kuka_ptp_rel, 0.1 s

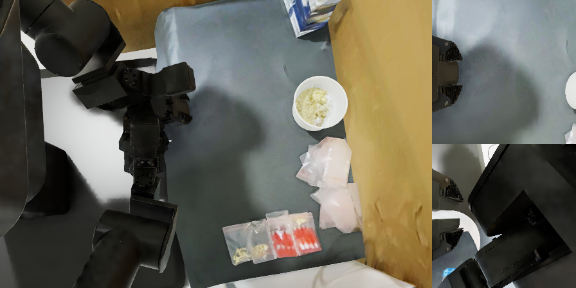R joints -2 -15 70 -57 -1 -10 19, 69 120 -18, -3 80 -60, 98 -9 -17, 10. L joints 28 22 -37 -101 37 18 42, 159 106 15, 47 1 -88, 3 -100 1, 0. Camera 197 -132 946, 2 17 -99, 99 -12 0

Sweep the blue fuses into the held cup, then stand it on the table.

R: GRIP(0.0)
L: PTP_REL {A1 0.34, A2 0.21, A3 0.06, A4 -0.78, A5 0.14, A6 0.20, A7 0.36}
